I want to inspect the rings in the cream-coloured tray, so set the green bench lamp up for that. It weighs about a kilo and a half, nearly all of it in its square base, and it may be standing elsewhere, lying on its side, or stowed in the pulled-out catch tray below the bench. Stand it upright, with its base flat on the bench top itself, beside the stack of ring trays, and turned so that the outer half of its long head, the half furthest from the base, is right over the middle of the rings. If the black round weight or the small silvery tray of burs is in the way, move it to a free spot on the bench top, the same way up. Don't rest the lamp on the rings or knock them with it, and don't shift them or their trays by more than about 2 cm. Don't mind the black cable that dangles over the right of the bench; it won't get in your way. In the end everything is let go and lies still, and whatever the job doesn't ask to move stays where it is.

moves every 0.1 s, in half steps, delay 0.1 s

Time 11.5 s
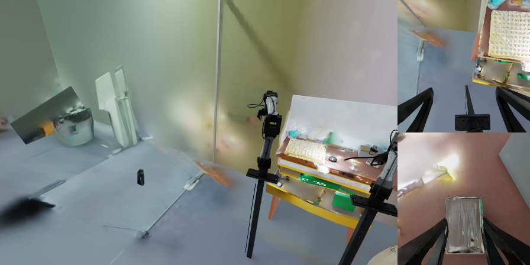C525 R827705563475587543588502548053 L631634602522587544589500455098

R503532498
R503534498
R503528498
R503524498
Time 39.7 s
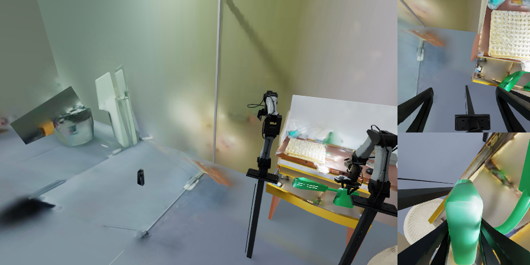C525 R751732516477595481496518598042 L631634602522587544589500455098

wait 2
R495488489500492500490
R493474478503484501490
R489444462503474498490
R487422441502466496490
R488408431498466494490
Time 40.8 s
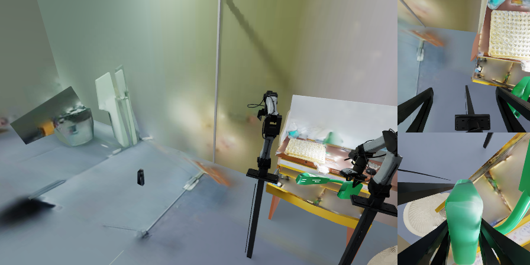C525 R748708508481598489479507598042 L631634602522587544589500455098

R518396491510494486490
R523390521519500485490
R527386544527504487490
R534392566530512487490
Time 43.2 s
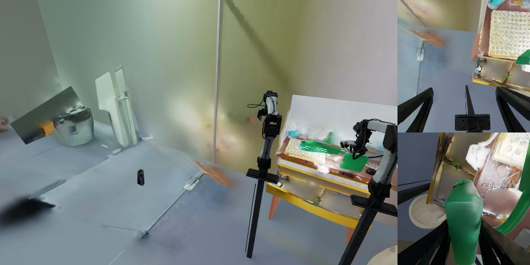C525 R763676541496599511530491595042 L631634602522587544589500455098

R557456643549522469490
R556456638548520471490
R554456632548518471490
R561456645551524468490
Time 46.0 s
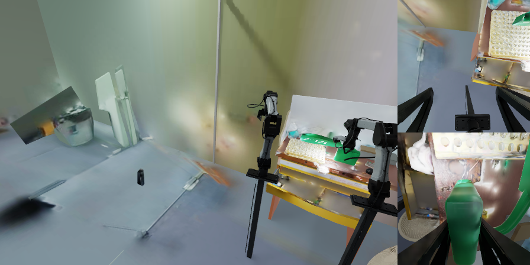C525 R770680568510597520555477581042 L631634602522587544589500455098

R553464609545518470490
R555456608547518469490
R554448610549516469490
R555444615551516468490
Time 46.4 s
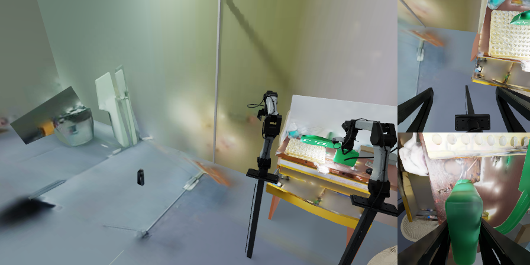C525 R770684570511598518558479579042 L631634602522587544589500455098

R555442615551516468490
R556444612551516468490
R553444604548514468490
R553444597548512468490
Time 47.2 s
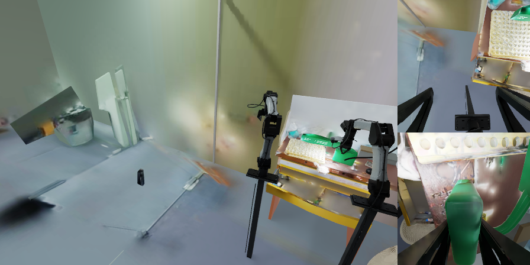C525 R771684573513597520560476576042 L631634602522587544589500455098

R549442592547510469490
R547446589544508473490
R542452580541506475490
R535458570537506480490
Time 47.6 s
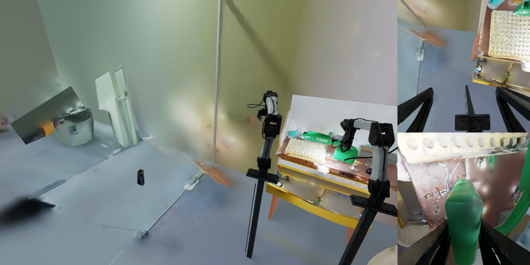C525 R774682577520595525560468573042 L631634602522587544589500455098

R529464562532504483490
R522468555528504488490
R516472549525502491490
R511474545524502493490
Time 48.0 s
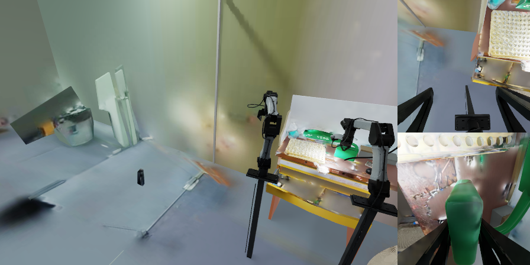C525 R776680579525592529559462571042 L631634602522587544589500455098

R509476542523500494490
R508478538519500497490
R506482530517500496490
R504486524513500498490
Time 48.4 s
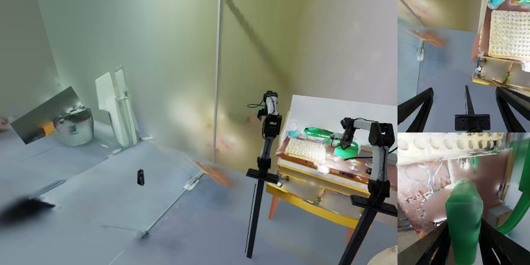C525 R777679582526590534559457569042 L631634602522587544589500455098

R504488517509500499490
R502492511506500498490
R502494506
R499496503
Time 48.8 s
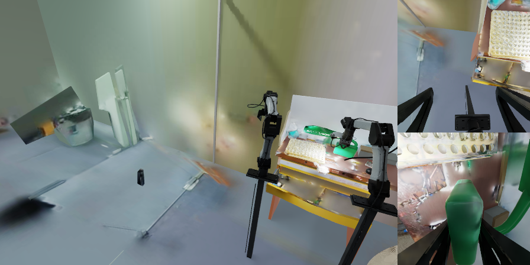C525 R777678584527589537558455567042 L631634602522587544589500455098

R499496503
R501496502
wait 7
R498506504500502500490
R494514506502504499490
R493526504
R493540504502504496490
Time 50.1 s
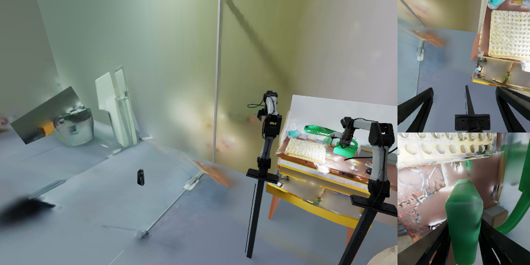C525 R777678585528588538558453566042 L631634602522587544589500455098

R493554500502504496490
R492564491501504494490
R492562484498504494490
R493550483500504493490
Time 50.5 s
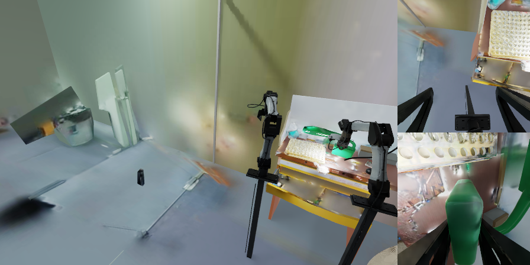C525 R775685585530587539557451566042 L631634602522587544589500455098

R495544482500504493490
R495542482501504494490
R494550470501504497490
R489558459494504499490
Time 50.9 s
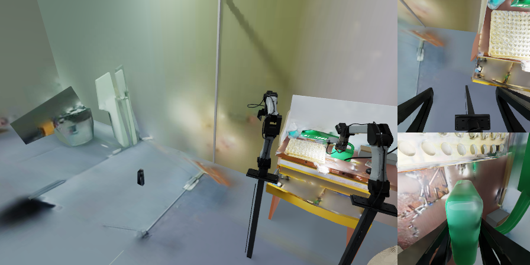C525 R774689586534584542554446564042 L631634602522587544589500455098

R489560455493502497490
R488562453493502497490
R487564451495502496490
R487566451497502495490
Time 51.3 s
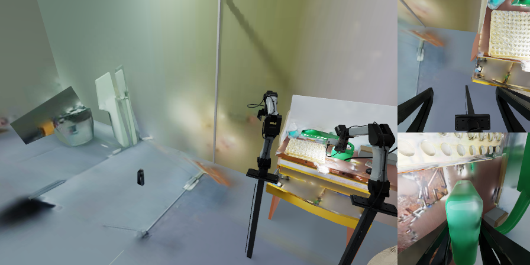C525 R773690584539580547552439561042 L631634602522587544589500455098

R488566453496500493490
R486566454497500492490
R488564457497500492490
R491560461502500492490
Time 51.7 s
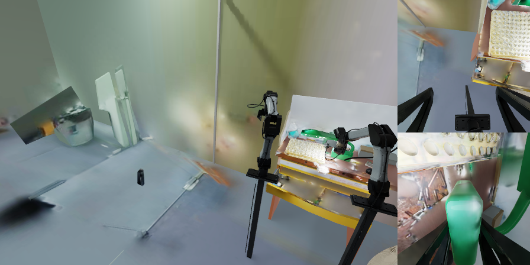C525 R771691583544573553547432555042 L631634602522587544589500455098

R491554465502500492490
R494548470503500491490
R498540475503502493490
R498532479503502493490
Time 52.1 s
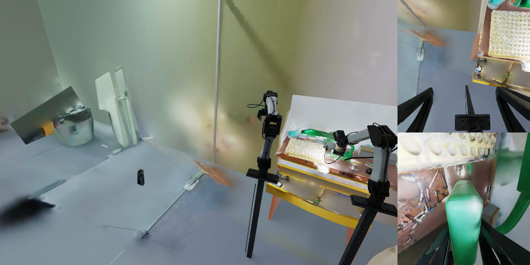C525 R770692582548567557544426551042 L631634602522587544589500455098

R502524482504502495490
R504518485
R504516485
R504516485
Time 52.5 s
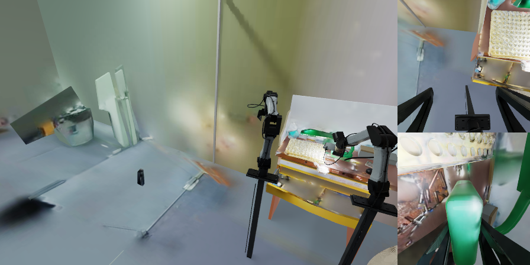C525 R770692582549565558542424549042 L631634602522587544589500455098

R504516485
R504516485
R504516485
R504516485
R504514488
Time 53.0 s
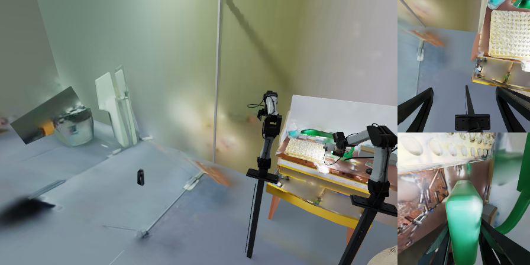C525 R770693581549564559541423549042 L631634602522587544589500455098

R505514489
R505514489
R503512491
R502512492
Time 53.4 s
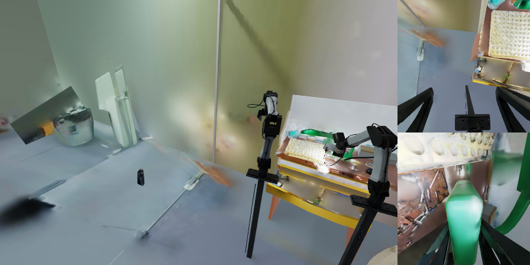C525 R770693581549563560541422548042 L631634602522587544589500455098

R502512492
R502512492
R500512493
R500512493
R498510494
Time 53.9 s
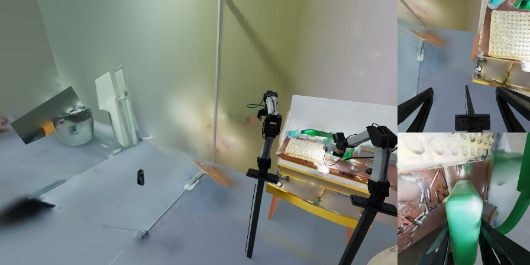C525 R770693581550563560541422548042 L631634602522587544589500455098

R498510494
R498510494
R498510494
R498510494
R499510496
R499510496
R499510496
R499510496
R499510496
R499510496
R499508496
R500504500498498501514
R501498502500498500506
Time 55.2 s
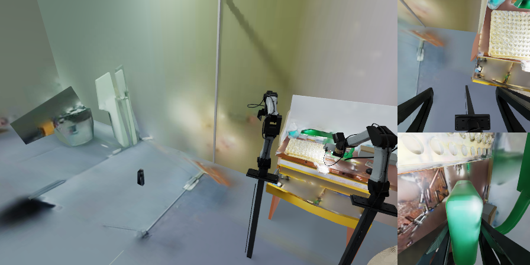C525 R770693581550563560541422547042 L631634602522587544589500455098

R501500504501496502512
R498510504498490501500
R493520504497486502509
R489530502495482503506
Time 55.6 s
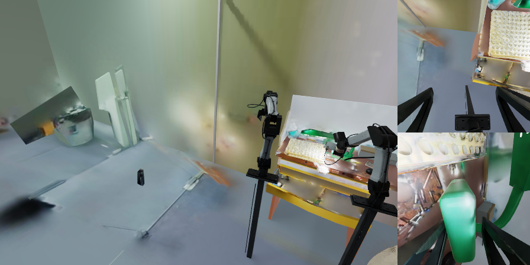C525 R771690581551560561544420542057 L631634602522587544589501455098

R486542500493480504508
R483550499492478506505
R482556498491476504507
R480556499491476504500
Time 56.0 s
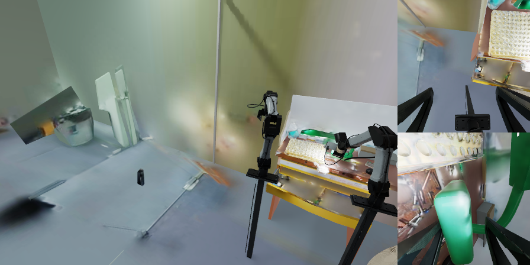C525 R771691581549560563545421541067 L631634602522587544589501455098

R481554501491476504505
R483550504493476504500
R483548504495476503500
R482548505495476503500
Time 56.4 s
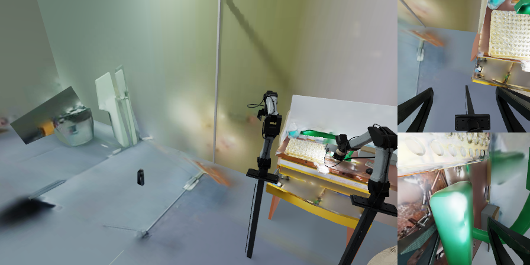C525 R770695579544561565546422542072 L631634602522587544589501455098

R483544507495476503500
R483542507494476502500
R482542505494476502500
R482542505492478503500
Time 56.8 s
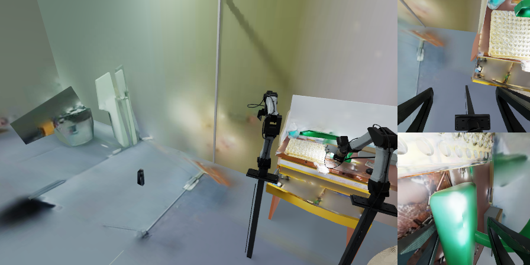C525 R769697579541562567547423543072 L631634602522587544589501455098

R479540502491480504500
R477538501488480503500
R473538496486482504500
R471540493486482504500
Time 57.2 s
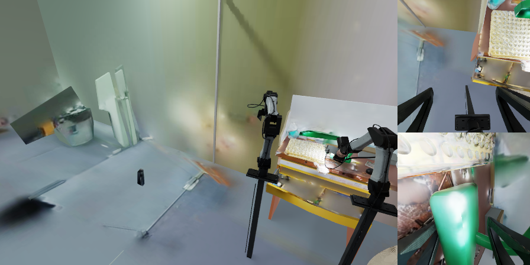C525 R769697579540562568547423543072 L631634602522587544589501455098

R466540489484482506500
R464540486483482507500
R464538483483482507500
R465536480484482506500
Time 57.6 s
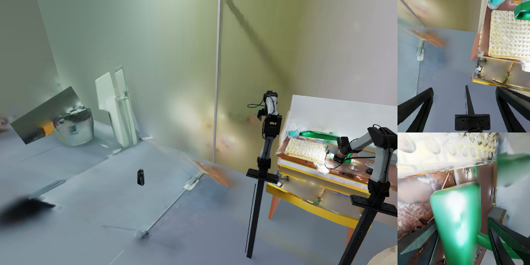C525 R769699577539565566549425545072 L631634602522587544589501455098

R463530481489482505500
R462522482491482504500
R463510488494482502500
R464502493498484501500
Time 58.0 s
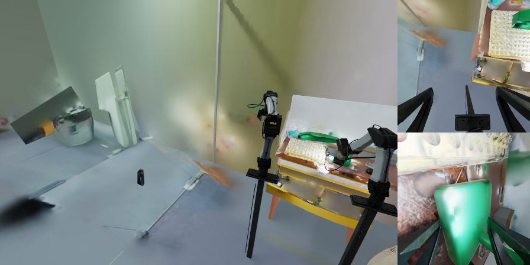C525 R766701573537568564550428548072 L631634602522587544589501455098

R470500498500484500500
R469516489493484500500
R467526483488484501500
R466536482486484500500
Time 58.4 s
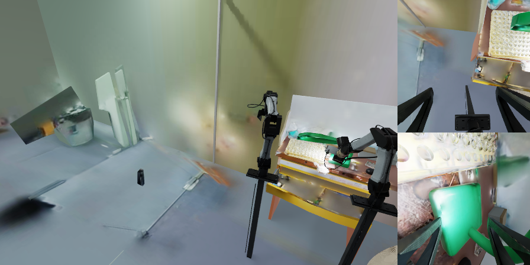C525 R766694575538562569550424541072 L631634602522587544589501455098

R467556476477482501500
R468578471469480501500
R469586468467480501500
R469586468467478501500
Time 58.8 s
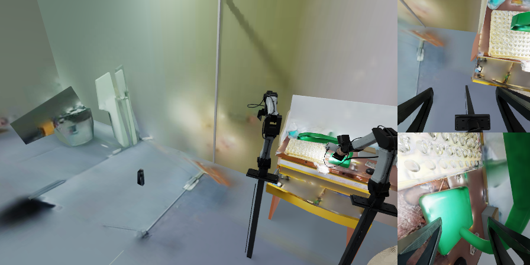C525 R765690576539558571550422536072 L631634602522587544589501455098

R469586468465478502500
R471582471467480501500
R476570478472482502500
R482552481479488502500
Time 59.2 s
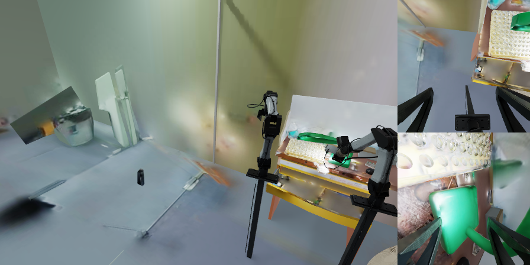C525 R763697573536565567548425546072 L631634602522587544589501455098

R491526489488492501500
R496506498
hold
R501498504
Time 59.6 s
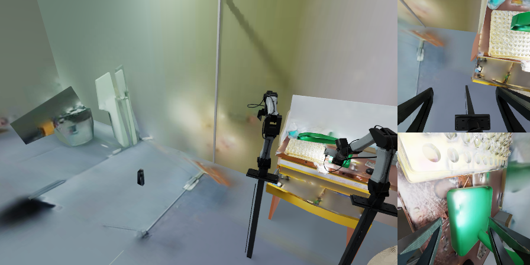C525 R762701571533569565546429552072 L631634602522587544589501455098

R502496503
R502496503
R502496503
R502496503
R502496503
R501496504
R499496503
R493484493
R484472484
R476446463
R472418444
R481396421504506502500
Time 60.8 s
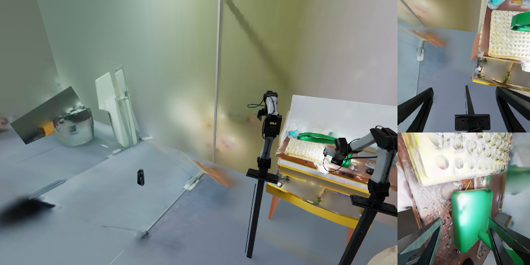C525 R757695569531568566545428553072 L631634602522587544589501455098

R489396404499510503500
R514426409493512504500
R532456421489514505500
R538488448489514505500
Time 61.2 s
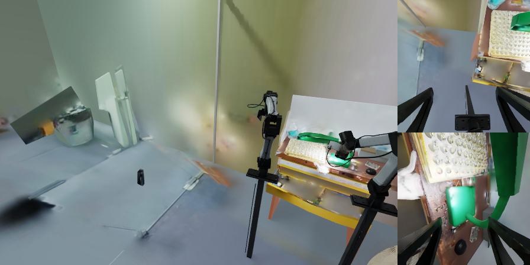C525 R755679559530566569547427549072 L631634602522587544589501455098

R534498468491512504500
R526496485496508505500
R522490493501506504500
R515486497503506505500
